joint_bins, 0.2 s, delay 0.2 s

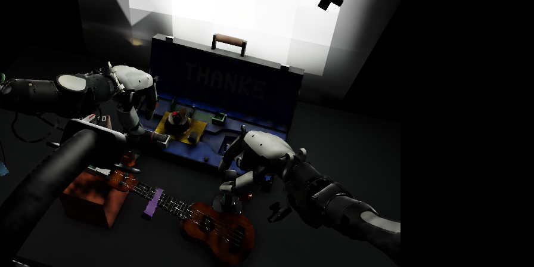R joints -39 -59 64 -14 32 -14, 407 -74 112, -33 91 -24, 94 34 0, 29, tips -48 -98 66, -48 -43 71, -30 -74 2, -42 -74 -12, -52 -71 -29. L joints 36 -61 69 87 21 -45, 501 141 97, -8 -41 -91, 100 -7 -6, 28, tips 11 -96 77, 11 -42 79, 18 -73 14, 36 -72 6, 55 -70 -2. Camera -148 -204 938, 60 20 -77, 31 -95 0

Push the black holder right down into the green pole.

128 128 127 129 126 126 137 128 124 129 128 131 129 128 128 128 128 128 128 128 128 128 115 137 97 116 159 159 107 128 127 128 128 128 128 128 128 128 128 128 128 128 128 128
